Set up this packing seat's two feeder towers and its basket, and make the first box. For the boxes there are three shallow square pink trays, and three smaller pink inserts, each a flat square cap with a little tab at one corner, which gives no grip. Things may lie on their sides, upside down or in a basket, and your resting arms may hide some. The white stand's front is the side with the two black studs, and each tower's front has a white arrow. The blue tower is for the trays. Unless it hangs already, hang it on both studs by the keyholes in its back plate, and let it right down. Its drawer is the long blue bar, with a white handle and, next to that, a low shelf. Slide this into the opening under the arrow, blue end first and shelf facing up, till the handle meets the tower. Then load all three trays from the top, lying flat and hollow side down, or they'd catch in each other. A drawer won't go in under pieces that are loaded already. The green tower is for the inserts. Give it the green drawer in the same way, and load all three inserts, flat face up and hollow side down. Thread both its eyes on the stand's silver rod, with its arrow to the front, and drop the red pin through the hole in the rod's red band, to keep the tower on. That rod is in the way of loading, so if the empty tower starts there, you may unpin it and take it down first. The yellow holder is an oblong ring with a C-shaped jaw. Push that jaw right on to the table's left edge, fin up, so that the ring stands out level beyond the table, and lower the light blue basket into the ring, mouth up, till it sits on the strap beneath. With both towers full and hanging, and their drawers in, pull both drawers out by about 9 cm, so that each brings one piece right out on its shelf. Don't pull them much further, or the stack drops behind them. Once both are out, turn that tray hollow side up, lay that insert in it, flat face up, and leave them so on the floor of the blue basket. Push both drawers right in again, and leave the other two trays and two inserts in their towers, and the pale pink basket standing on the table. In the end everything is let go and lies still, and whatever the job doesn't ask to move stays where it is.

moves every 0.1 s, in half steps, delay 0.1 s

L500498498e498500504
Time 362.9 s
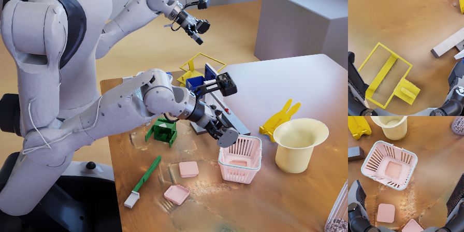C536 R542651441580557516519501402121e419647425 L536647587579558481477499403121e421643569

L502492496500504498500e496498514
L504484490500508496500e493494528
L506480484498510494500e487490542
L506478476498512494500e483486556
L501478470496516496500e481480568
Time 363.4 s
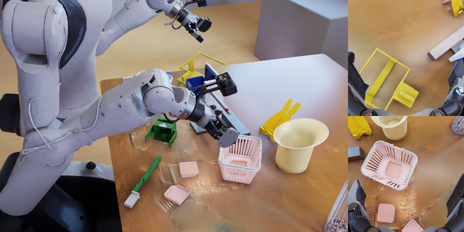C536 R542651441580557516519501402121e419647425 L537643583580555475471499404121e419640577

L495480462496520500500e480472578
L489484456494520502500e478462586
L483492450492522506500e478452592
L473502445490522510500e478440594
L465512447490520516500e482428594
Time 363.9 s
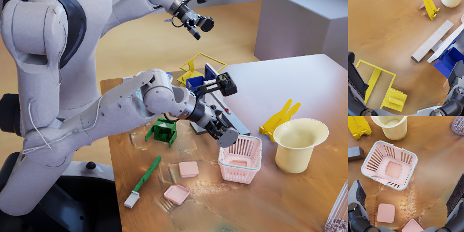C536 R542651441580557516519501402121e419647425 L534638571573553456455490411121e414630597

L455526449490520522500e486416594
L447534455491516528500e492404590
L439546465491510534500e498394584
L434556477491504538500e503386574
L428564491495500544500e513380564
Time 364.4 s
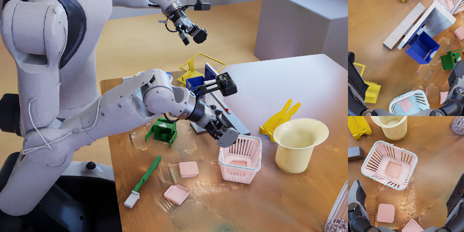C536 R542651441580557516519501402121e419647425 L520648560551564443453465419121e414603619

L424572508499494548500e523374554
L424572526505486548500e529374541
L421574544509480548500e535374527
L419572556513478546500e542376515
L419568570519476546500e548384503
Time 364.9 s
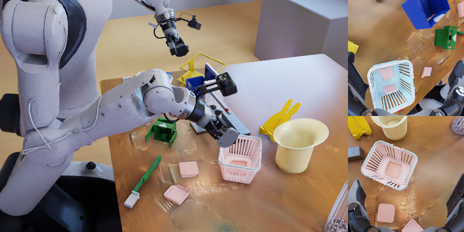C536 R542651441580557516519501402121e419647425 L501665569529583452484455412121e421574627

L426556588525474542500e548392493
L428548589527474537500e554402483
L428540597531472533500e554410477
L434528599531474529500e551420471
L440518593531478525500e547432469
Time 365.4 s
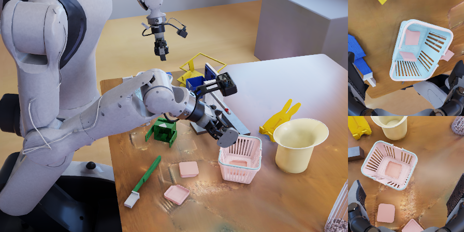C536 R542651441580557516519501402121e419647425 L486674589513596476515474405121e432552624

L448510589528480521500e543444469
L458502579526484515500e537454471
L465498567522486512500e529464473
L475496547516490510500e522474480
L483498526510494506500e514486488
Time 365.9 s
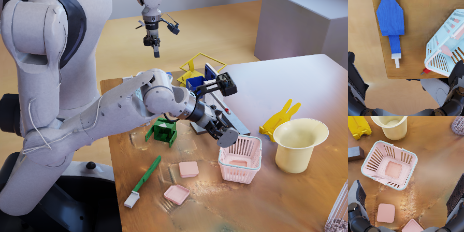C536 R542651441580557516519501402121e419647425 L477675607502600498531497405121e440541618

L494498510e506494496
L496500502
hold
hold
hold
R480522494494488508474 L470516493500500502460
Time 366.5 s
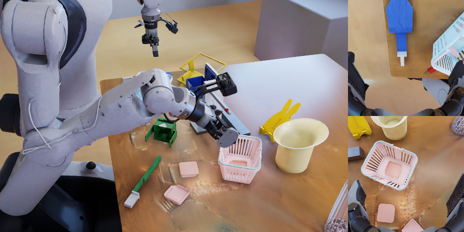C536 R541652442580558517521501402117e418647422 L476675609501600500532500405116e441541618

R460546487486476518474 L440534487500500502460
R439568473481468526482 L412550480498500502460
R431578471477464530500 L402556478498500502460
R429584467475462531500 L395558476498500502466
R429582469477460530500 L395558474498500502479
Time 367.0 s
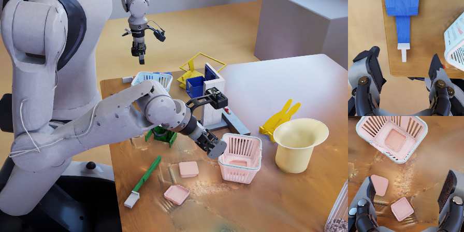C536 R527667438560576527548494412096e416643411 L458686605502600500531499405052e439546621

R427582467477462532500e496460412 L408550478498498502493
R427582467475462533500e504454408 L422542480
R425584465473458531500 L456524489
R425582467475458531500 L482508494
R437570473481468526500e523458440
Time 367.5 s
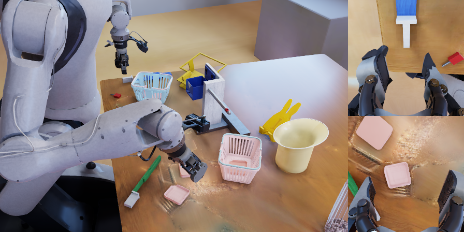C536 R509687432527593525577495436096e417635395 L443694602501600499532499405046e436554624

R452554479484474522500e529456441
R474528483488484512500
R492510490496494504500
hold
hold
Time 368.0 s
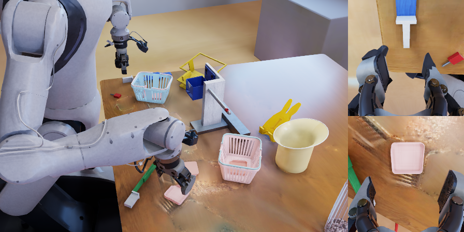C536 R503694429515596522584499446096e420630388 L443694602501600499532499405046e435556625

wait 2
R504522506 L500524500
R508540512500502500500 L502540500
R504536516 L500536498
R504528514e512496496 L500528500
R506526510e514492490 L500528500
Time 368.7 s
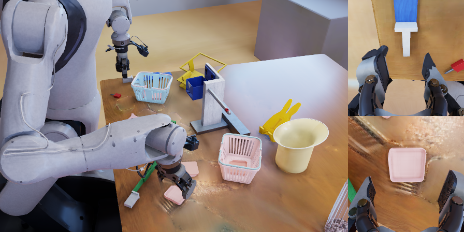C536 R504700432515596522584500445096e421632390 L443700602501600499532499405046e431562627

R504526502 L498526498
R504522504 L500522498
R504518506 L500518500
R502508506 L500510500
R502508504 L500508500
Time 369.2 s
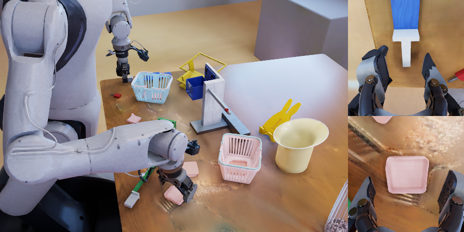C536 R504705432515597521584499445096e423632389 L443705602501600499532499405046e424569628

R504510504 L500510500
R504514506e506498498 L498514500
R504512506e506498498 L498514500
R502508502 L500508500
hold
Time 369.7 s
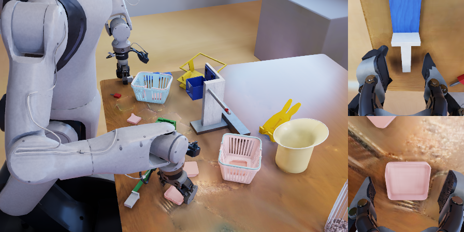C536 R505708433515597522584499445096e424632390 L443707601501600499532499405046e421572628

hold
R502500502502500498460 L500502502500500502460
R502500502502500498460 L500502502500500502460
R498500498500500500461 L502500500500500500466
R500500498498500500480 L502500500500500498486
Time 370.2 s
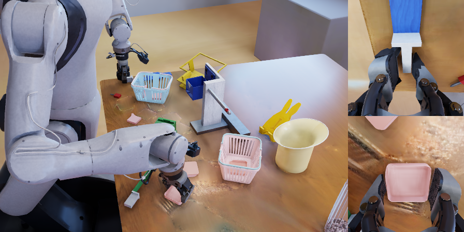C536 R505708433516596522584499445064e424632390 L443708602500600499532499405012e420573628

R500500498498500500482 L502500500500500498489
R500500498500500500482 L500500500500500500489
R500500500500500500482 L498500500500500500489
hold
hold
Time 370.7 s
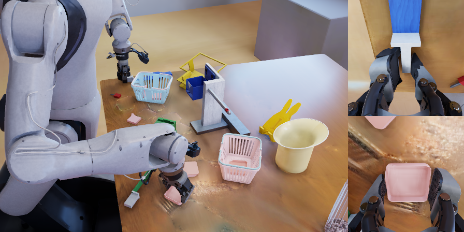C536 R505708433516596522584499445064e424631389 L443708602501600499531499405012e423570628

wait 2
R500468500 L498472498
R500434500 L500444498
R507416528508500494490 L502420500502502502490
R509418556516498490490 L504410500
R505440570520496488490e500490490 L518418494502498498490
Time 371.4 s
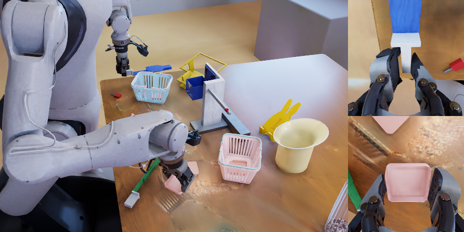C536 R505694439518594528584500445064e424630388 L443694601500600499533499406012e435556624

R507458568518496488490e500494494 L526430487502496496490
R503468566518496490490 L528436479502496496490
R503476548514498492490 L520456486
R503476550514498492490 L529476473500498498490
R505470560516498490490 L539484455500496500490
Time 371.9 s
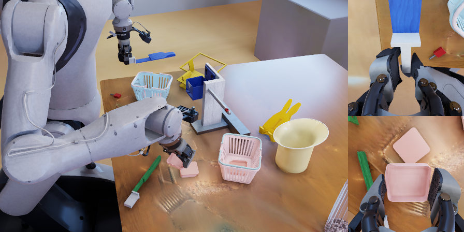C536 R507686452525588540585500447064e423631388 L448681598502600501536501407012e441542618

R505464574520498488490 L551484439498496498490
R501476550514498494490 L535490455
R501478550514498494490 L533494453496498498490
R505470560516498490490 L535496445498496500490
R505464574520496488490 L543496429496496498490
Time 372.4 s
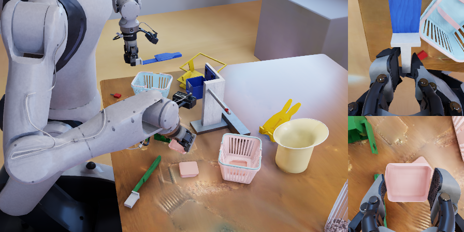C536 R509679467532579552586500448064e422634392 L458679587502600502539501408012e440547621

R503476552514498492490 L531496449
R503476550514498494490 L521498446
R505468562518498490490 L517500438500498500490
R505462572520496488490 L518500422e550544495
R501474550514498494490 L511500444496498500490e562506481
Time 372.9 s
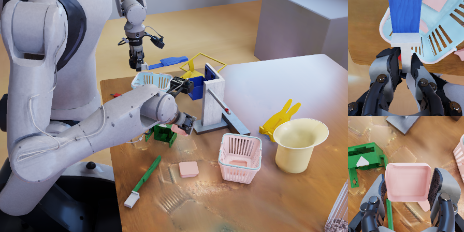C536 R510672481537568563587500450064e422637397 L464678572503600501542500409012e442558623

R503474550514498494490 L501502446
R507468562518498490490 L497502436
R505462572520496488490 L492502422e589514454
R503476548514498494490 L493502446e575496456
R503482538512498496490 L491502450
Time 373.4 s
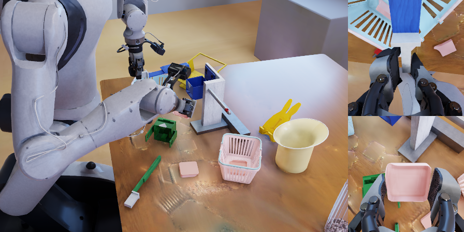C536 R510666494540557572588500452064e422641403 L464679558502600501542499409012e460562615

R505482538512500494490 L491504438
R503478544512498492490 L484504420e587516426
R501486530508498496490 L489502446e567496437
R500494512 L493502452
L493504440
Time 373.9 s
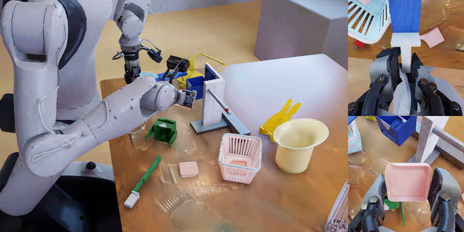C536 R511662501541550576588500453064e422642407 L461680543502600501542500409012e477565598

L488506424e562516413
L488508424498504500490e560506397
L493510426500510498490
L495508438500508498490
L495508442498506500490e528496415
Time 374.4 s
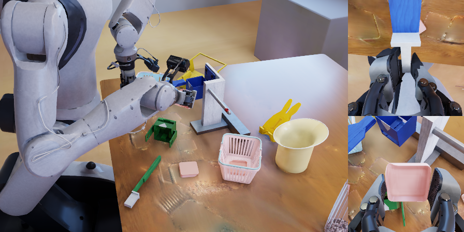C536 R511662501541550576588499453064e422642407 L458682526502600500539500408012e488567579

L499506450498506500490e524482411
L505504460500508498490
L503504468
L502504476e505482450
L504502482e505472446
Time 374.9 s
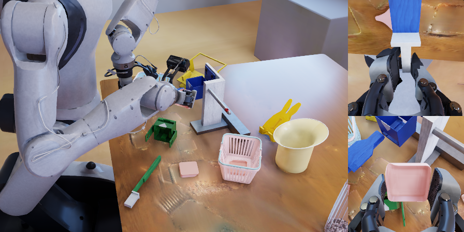C536 R511662501541550576588500453064e423642407 L457683518502600499537499407012e491566566

L512500488
L512500486
L508500484e499484466
L508500484e499480460
L512500488
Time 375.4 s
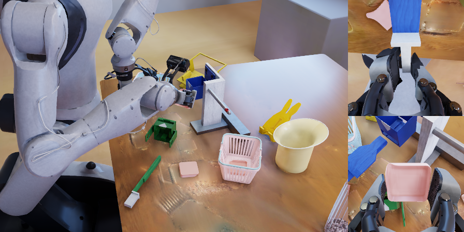C536 R511662501541550576588500453064e423642407 L459684515502600500536499407012e491563558

L510500488
L504500492
L502500496e498492486
Le498490486
L504500500
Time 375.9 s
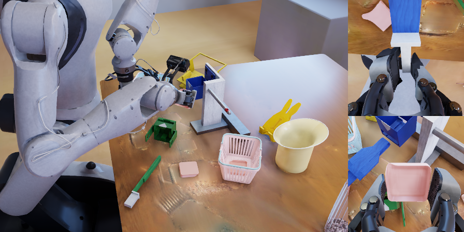C536 R511662501541550576588500453064e423642407 L459684513502600500536499407012e491561555

hold
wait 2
L514498504500502498490
L524498508
L534500511
L536500513e496476502
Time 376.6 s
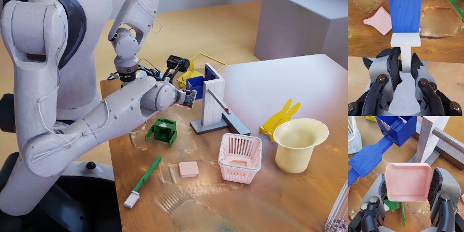C536 R511662501541550576588500453064e423642407 L463684514503600500535499406012e491558555

L538498513e494474502
L538498513
L532500511
L520500508
L516500506
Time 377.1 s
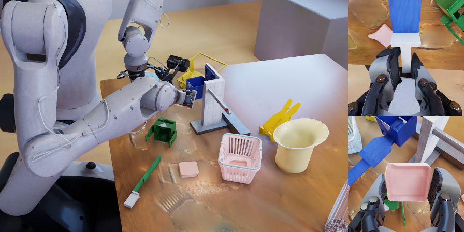C536 R511662501541550576588500453064e423642407 L470684517503600500535499406012e490555557

L516498506
L518498506
L518500506
L516500506
L516500506
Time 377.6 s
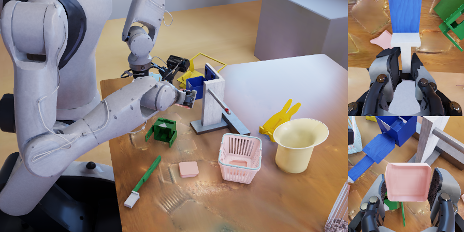C536 R511662501541550576588500453064e423642407 L473684518503600500535499406012e490554558

L514500504
L510500502
L504498500
hold
hold
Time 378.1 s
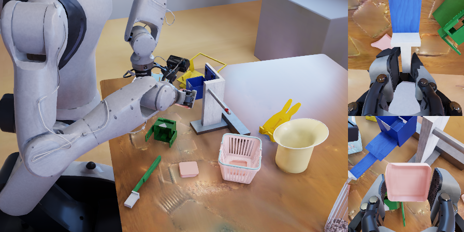C536 R511662501541550576588500453064e423642407 L475684519503600500535499406012e489553559

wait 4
L512500506
L524500510
L538500513
L542500515
L550498519
L554498521
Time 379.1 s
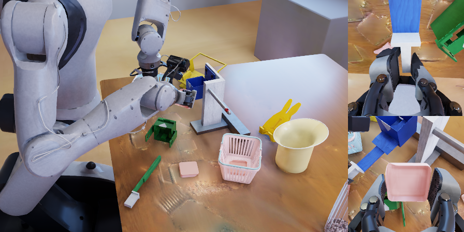C536 R511662501541550576588500453064e423642407 L482683522503600500534499406012e489552562

L558500521
L556500521
L556500521
L554500521
L536500515
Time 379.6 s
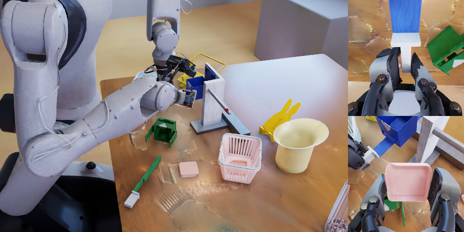C536 R511662501541550576588500453064e423642407 L496683527503600500535499406012e488550565

L532500513
L530500511
L532500513
L524500510
L520500510
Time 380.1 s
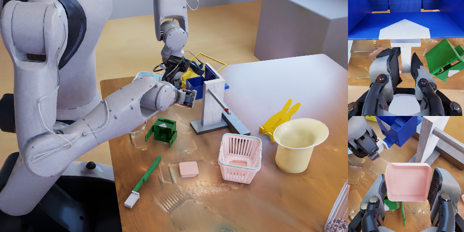C536 R511662501541550576588500453064e423642407 L502683529503600500535499406012e488550565

L518500508
L516500508
L516500508
L516500508
L514500506
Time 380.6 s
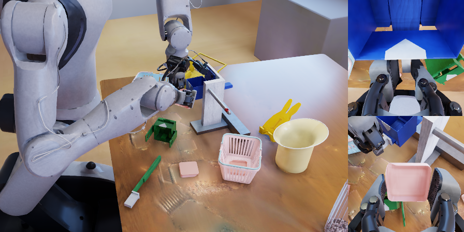C536 R511662501541550576588500453063e423642407 L505683530503600500535499406012e488550566

L508500504
L504500502
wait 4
L500502502502500502516
L500502502502500502516
L502500500500500500514
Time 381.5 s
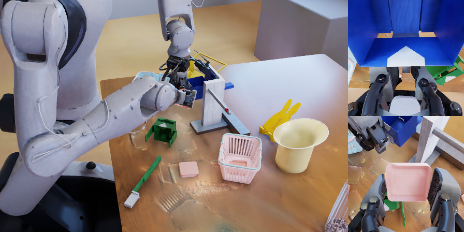C536 R511662501541550576588500453063e423642407 L507683531503600501535499406025e488550566

L496502498
L496502498
L496502500
L496502500
L490474496
L484448494
L488424500500504496500
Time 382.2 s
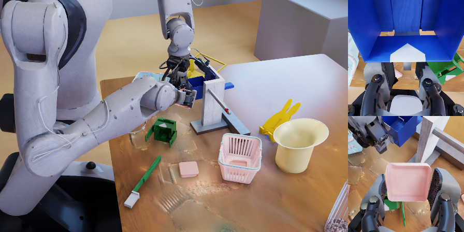C536 R511662501541550576588500453063e423642407 L506678531503600501535500406026e486546567

L492416510500508492500
L511426544500518476540
L527438571501528466540
L526446587503530464540
L530446585503530462539
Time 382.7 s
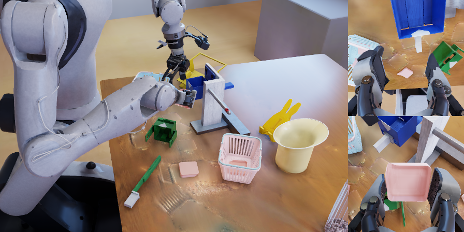C536 R511662501541550576588500453063e423642407 L510661543525597499516495401068e475531576

L528446587503530462527
L528446589503530462514
L526448589503528464500
L526448589503528464500
L522456576501522470500
